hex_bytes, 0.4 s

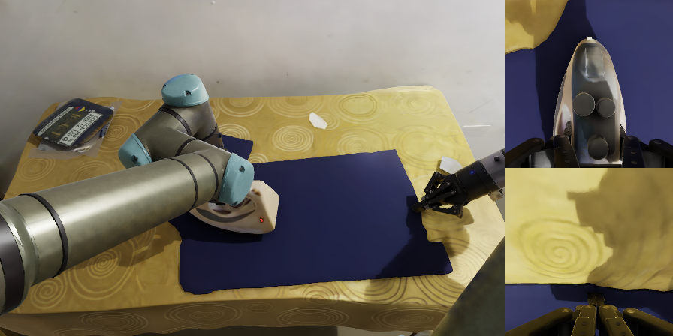R 361 758 472, -71 71 -3, 4 0 -100, 2. L -123 681 488, 9 100 -1, 19 -1 98, 44. Camera 775, -6 77 64, 100 7 0

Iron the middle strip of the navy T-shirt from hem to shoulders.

800800800800800800FC190A7BD7E8800800800F44
